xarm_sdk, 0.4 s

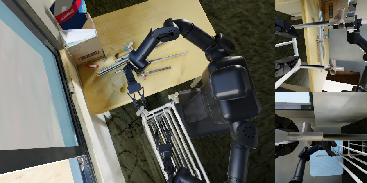R 471 -7 257, -18 97 -19, -98 -18 2, 23. L 365 133 98, -4 -98 -19, -100 4 0, 50. Camera 525 188 1382, -4 -25 -97, -98 17 0
right.set_servo_cartesian([471.4, -6.9, 256.6, 174.3, 79.2, -85.2])
right.set_gripper_position(205)
left.set_servo_cartesian([364.7, 132.8, 97.6, 179.3, -79.3, -91.9])
left.set_gripper_position(450)

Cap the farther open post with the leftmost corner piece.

right.set_servo_cartesian([470.8, -5.0, 256.6, 174.3, 79.1, -85.0])
right.set_gripper_position(0)
left.set_servo_cartesian([364.8, 132.8, 97.6, 179.4, -79.3, -92.0])
left.set_gripper_position(449)
